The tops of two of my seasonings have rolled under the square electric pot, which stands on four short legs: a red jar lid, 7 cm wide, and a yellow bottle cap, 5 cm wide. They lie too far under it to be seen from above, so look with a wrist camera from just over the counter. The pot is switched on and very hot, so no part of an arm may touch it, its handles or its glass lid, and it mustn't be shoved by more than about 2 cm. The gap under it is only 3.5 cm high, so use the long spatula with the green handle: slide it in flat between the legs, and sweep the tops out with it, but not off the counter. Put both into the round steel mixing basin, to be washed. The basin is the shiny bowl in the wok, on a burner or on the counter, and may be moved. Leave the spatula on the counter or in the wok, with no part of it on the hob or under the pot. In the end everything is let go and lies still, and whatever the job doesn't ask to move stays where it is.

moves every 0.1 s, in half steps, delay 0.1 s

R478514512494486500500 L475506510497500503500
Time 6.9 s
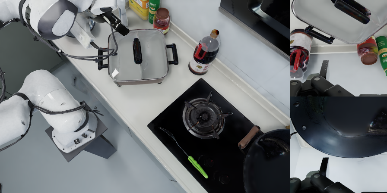C569 R625644216537587532433501574088e501603129 L476647379535588533434498575087e371605270

R457530526490470499500 L450512519496500504500
R443538532489464500500 L432514527495500506500
R446536529490466499500 L434514524495500506500
R449534526487466499500 L437514521495500506500
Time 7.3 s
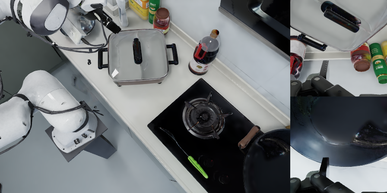C569 R616650221531589533420506559088e503605125 L466650383532590531434499575087e372606268

R449534529487466499500 L437514524495500506500
R449536529487466499500 L437514524495500506500
R450534528489466498500 L437514524495500506500
R449536526489466498500 L439514525495500506500
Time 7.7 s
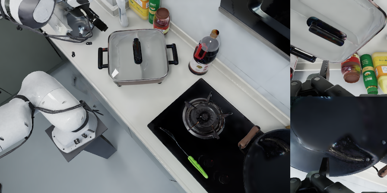C569 R606657227523592531407511536088e508605119 L453652387529592527433499575087e373606267

R447536528487468499500 L437516524493500507500
R449536526487468499500 L437516524493500507500
R450536528487468499500 L439514525495500506500
R450536528489468500500 L436514525495500506500
